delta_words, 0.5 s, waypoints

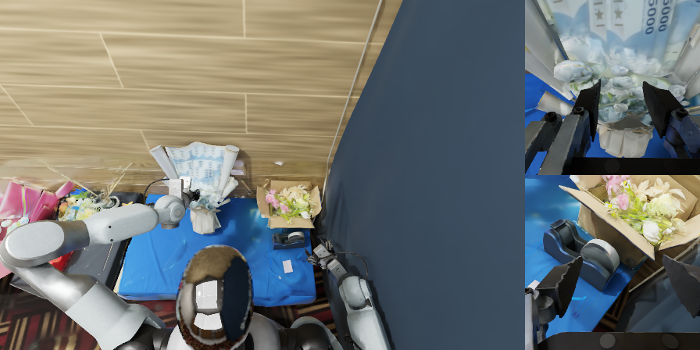R 249 1098 494, -33 48 81, 76 -37 53, 74. L -271 971 670, 2 69 73, 100 0 -3, 40. Camera 1286, 3 79 62, 100 -3 0

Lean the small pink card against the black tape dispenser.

R left 11 down 30 near 6 tipnear 4 ccw 7 tipright 9 close 1 L up 47 near 50 tipaway 0 open 1
